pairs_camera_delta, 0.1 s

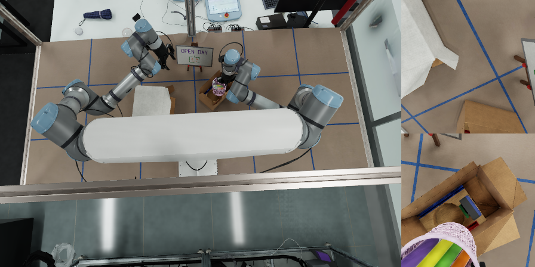R 161 -317 1475, 1 23 97, 98 -19 3, 6. L -182 -426 1441, 36 38 85, 46 -87 19, 76. Camera 1645, -1 -22 -98

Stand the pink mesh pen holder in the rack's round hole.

R: position x=-34 y=-13 z=+1 rotation rx=+0.0 ry=+0.8 rz=+3.6 grip=-6 | L: position x=+0 y=+0 z=+0
